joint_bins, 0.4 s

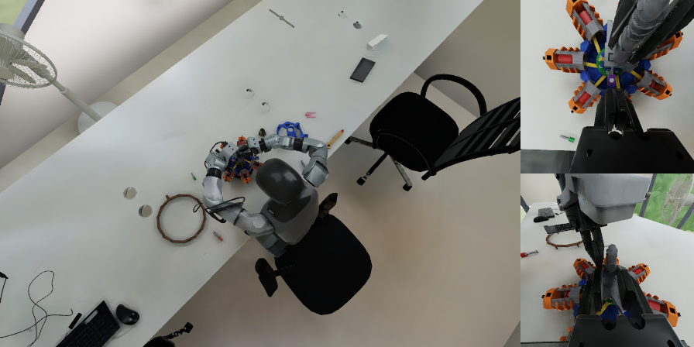R joints -40 -47 36 0 44 4 30, 323 -31 127, 46 85 -26, 88 -48 -1, 17. L joints -108 38 -103 23 -64 34 -46, 327 20 99, 0 -39 -92, -100 -8 3, 0. Camera -76 196 1235, 23 -20 -95, -68 -74 -1

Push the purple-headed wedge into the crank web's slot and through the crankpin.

128 128 128 128 128 128 128 0 128 124 129 130 127 130 129 0
